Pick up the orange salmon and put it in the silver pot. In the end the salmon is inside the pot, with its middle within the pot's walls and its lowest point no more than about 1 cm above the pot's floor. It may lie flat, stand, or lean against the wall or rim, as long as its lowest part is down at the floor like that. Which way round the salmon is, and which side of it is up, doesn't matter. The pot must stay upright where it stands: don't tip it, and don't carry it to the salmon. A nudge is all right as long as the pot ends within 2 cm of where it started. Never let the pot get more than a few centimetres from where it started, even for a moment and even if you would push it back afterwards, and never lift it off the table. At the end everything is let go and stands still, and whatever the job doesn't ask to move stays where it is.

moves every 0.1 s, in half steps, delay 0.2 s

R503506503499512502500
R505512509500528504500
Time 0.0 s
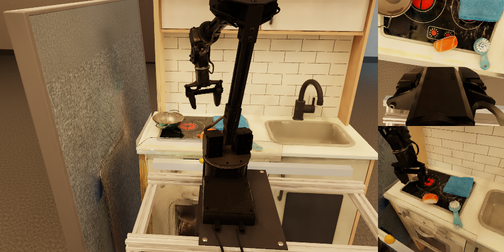C524 R509578455508599507401509488052

R511522514500546504500
R516532518499562506500
R518538519498574508500
R519544522498582510500
R517548521498582510500
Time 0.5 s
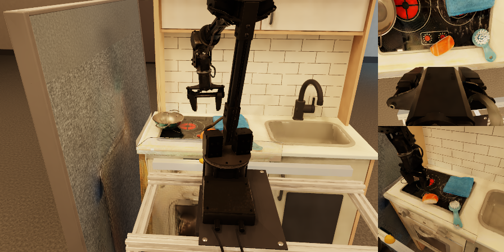C524 R511583458508600505404506528052

R516548518498582510500
R514546513498578510500
R512544508497570507500
R509534504497554505500
R505526503497538505500
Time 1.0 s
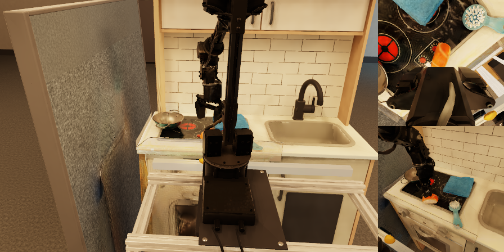C524 R513593462503600502443500582052

R504516502500522504500
R505510498499510502500
R503506497499506502500
R503504499499506502500
R503504499499506502500
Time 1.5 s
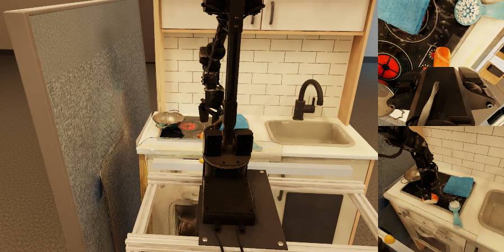C524 R513595463501600502454499589052

R503504499499506502500
hold
hold
hold
hold
R496512498
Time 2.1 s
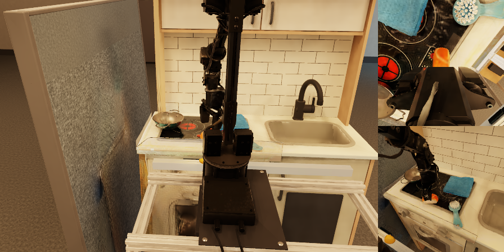C524 R514596463500600502457499590052

R495522497
R495530496
R495532497
R495528497
R497522497
R498516499498500499495
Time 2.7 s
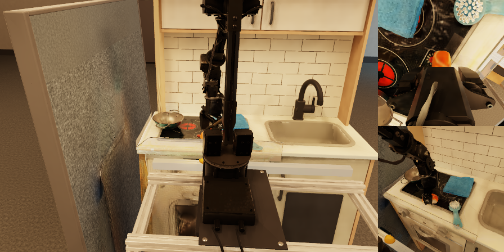C524 R514602463500600502458498591052

R498510499500500500495
R498504499500498500494
R498500499500498500494
R497500501500498500494
R498500499500498500494
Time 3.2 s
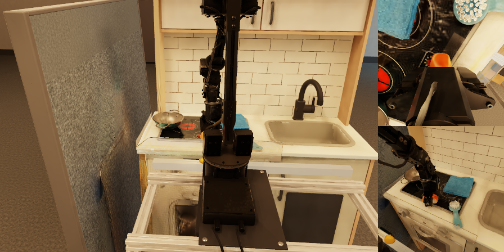C524 R514605462500600502459498591044

R497500501500498500494
R497500501500498500494
R500500500500498500494
R498500499500498500494
R497500501500500500494
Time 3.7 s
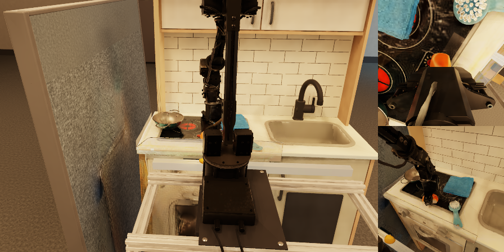C524 R514605462500600502459499591033

R498500499500500500494
R500500500500500500494
R500500500500500500495
R500500500500500500495
R500500500500500500507
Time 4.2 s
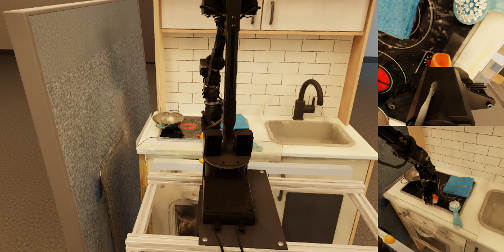C524 R514605462500600502459499591029

hold
hold
hold
R500482500
R500464500
R497442501
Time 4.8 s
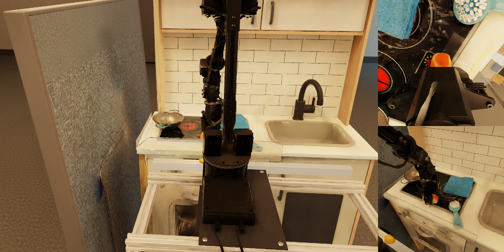C524 R514605462500600501459499591029

R495422506
R464426534
R436436554
R404466570503494499500
R386490575500494500500
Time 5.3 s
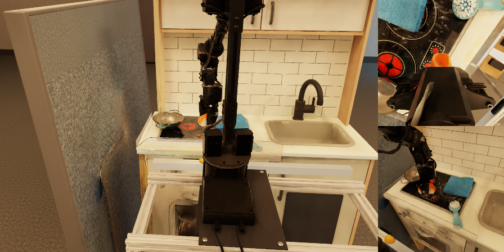C524 R508589467500600502461498592029

R388516567496492498500
R395526562496492498500
R429538540496496498500
R457548522
R481532509
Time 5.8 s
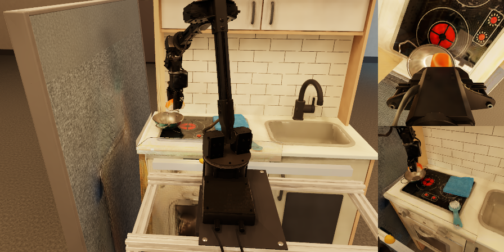C524 R484590484499600503459497591029

R494512504
hold
R500496504
R500496504
R500496504
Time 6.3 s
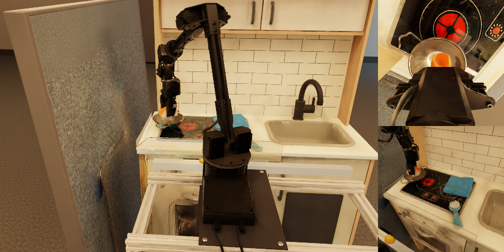C524 R482595484501600500458500591029

R500496504
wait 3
R502512501
R502524501
R503532499
R503540497
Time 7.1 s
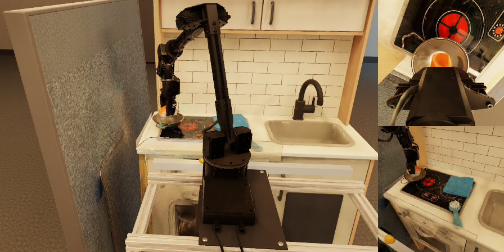C524 R482595485499600503459497591029

R505538494
R505532494
R503522495
R503518495
R503510495
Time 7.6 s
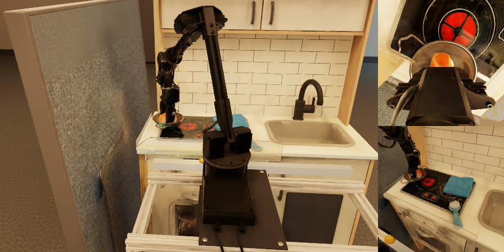C524 R482602486499600503458497591029

R503508495
R503506495
R503506495
R503506495
R503506495
R502502496
hold
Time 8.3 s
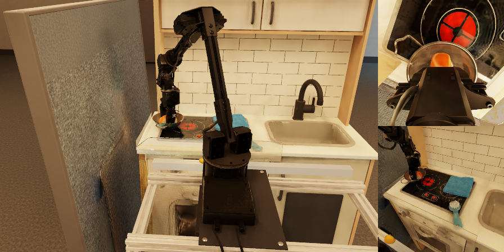C524 R482603485500600502458498591029

hold
R500500500500500500514
R499500502500500500512
R500500500500500500507
hold
hold
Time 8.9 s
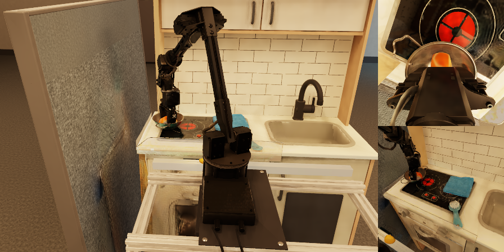C524 R482603485500600502458498591040

hold
R500486500
R500472500
R499446502
R500430500
R503422493504500502511
R508424482504500502511
R511444476502500501506
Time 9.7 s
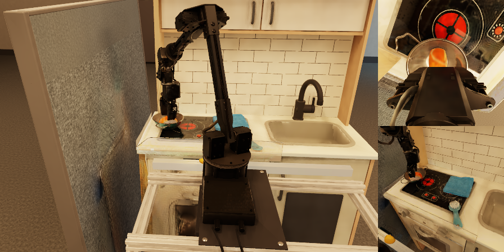C524 R483594483501600500459500591044

R511460472
R509482480
R503490493
R502494496
R502496496
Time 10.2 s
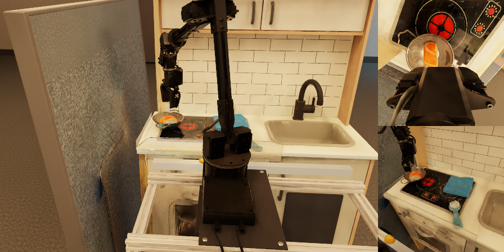C524 R484586480500600502459498591050

R502498496
R501496498
R503498499
hold
hold
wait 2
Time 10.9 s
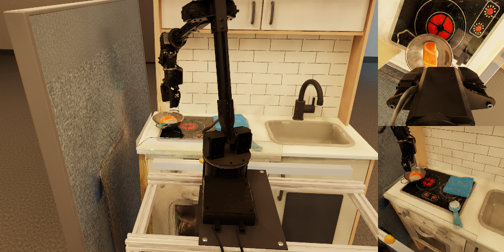C524 R484585479500600501459499591050

hold
hold
hold
hold
hold
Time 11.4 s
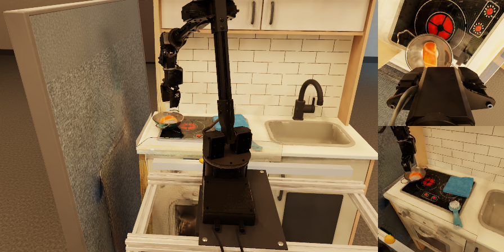C524 R484585479500600501459499591050

hold
hold
hold
hold
hold
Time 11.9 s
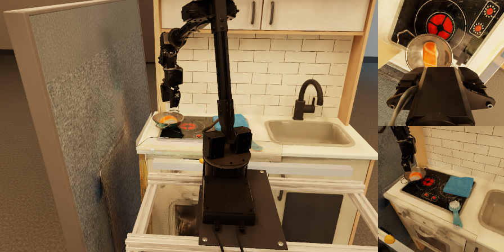C524 R484585479500600501459499591050

done
